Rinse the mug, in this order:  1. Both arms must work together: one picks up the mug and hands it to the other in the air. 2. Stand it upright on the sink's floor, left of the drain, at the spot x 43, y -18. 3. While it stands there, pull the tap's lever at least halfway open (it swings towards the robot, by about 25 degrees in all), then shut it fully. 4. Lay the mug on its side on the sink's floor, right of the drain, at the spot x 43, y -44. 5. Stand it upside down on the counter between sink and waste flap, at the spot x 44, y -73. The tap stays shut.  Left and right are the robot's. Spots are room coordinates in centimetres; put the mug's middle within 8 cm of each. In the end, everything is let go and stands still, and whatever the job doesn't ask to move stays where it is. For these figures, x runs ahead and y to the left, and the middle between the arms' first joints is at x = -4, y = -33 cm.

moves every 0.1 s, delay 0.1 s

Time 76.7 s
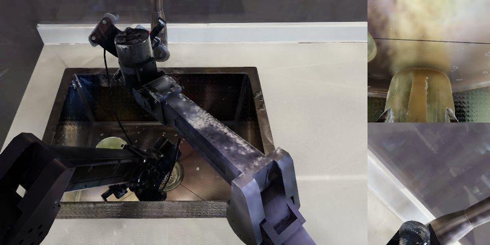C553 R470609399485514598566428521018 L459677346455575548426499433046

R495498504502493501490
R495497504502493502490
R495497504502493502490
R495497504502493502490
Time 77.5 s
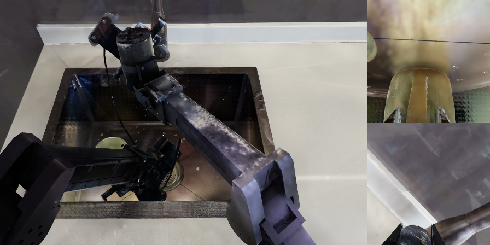C553 R469609400480514597566429524035 L459677346455575548426499433023

R502498501501499500527 L500500500500500500488
R499497499501499500513 L500500500500500500489
R499492499501500501505 L500500500500500500489
R500490499
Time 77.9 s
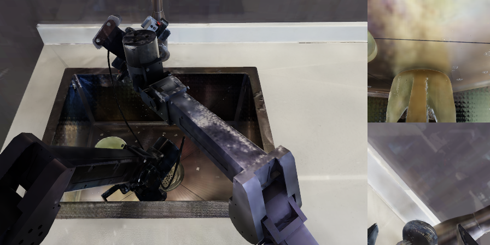C553 R470611401479514597565429525071 L460677346455575548426499433013

R500491499
R500495499
R502494491
R503493483
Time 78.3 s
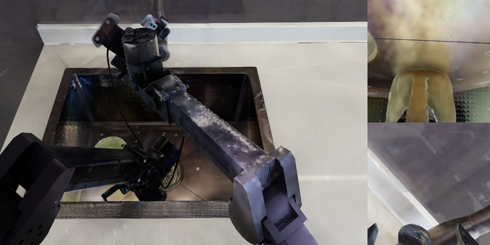C553 R470611400478515597565429526071 L460677346455575548426499433013

R510484474502502504500
R517477470502504507500
R516478479502504507500
R524481487499507510500 L500493500
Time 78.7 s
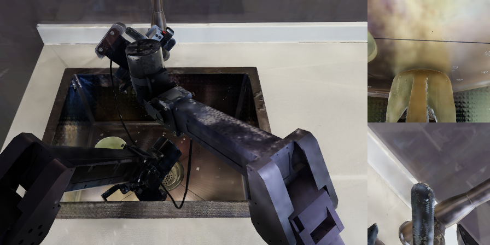C553 R474609391479516596567430526071 L460677346455575548426499433013

R532486488495509512500 L500486500
R528489491495508510500 L500485501
R531487493495509511500 L503477503500498498490
R536490492493511513500 L505471504499497496490
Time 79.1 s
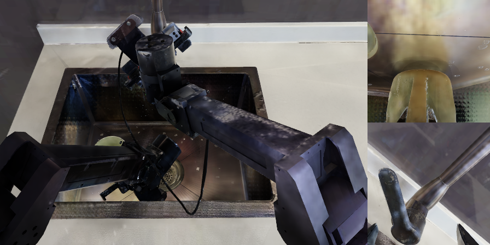C553 R482605387485519597576440524071 L460674345456577546425497433013

R530492493494510511500 L505473504500497496490
R531490493494510512500 L509478505499495492490
R534492491492510513500 L513484503496493489490
R529493492494509510500 L511488502497494490490
